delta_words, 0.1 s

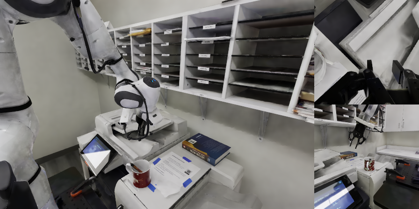R -96 418 719, -22 89 39, 1 -40 92, 38. Camera 616, 0 33 94, 100 1 0

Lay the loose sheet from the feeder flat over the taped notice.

R right 1 away 48 tipaway 6 tipleft 3 close 1
